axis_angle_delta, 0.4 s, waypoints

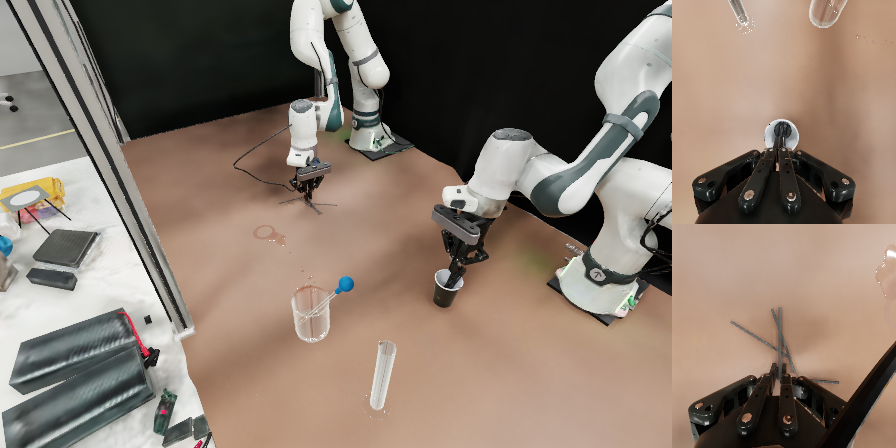R 436 -294 19, 0 0 -100, 99 -11 0, 12. L 348 318 134, 19 2 -98, 2 -100 -1, 2. Camera 924 659 789, -41 -64 -65, -84 54 0

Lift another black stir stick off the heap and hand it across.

right position: 0.0 0.1 -0.1; rotation: 0.97 0.24 -0.02 0.5; gripper: 0.0
left position: 0.1 -0.1 0.3; rotation: -0.97 0.17 0.17 0.1; gripper: 1.3
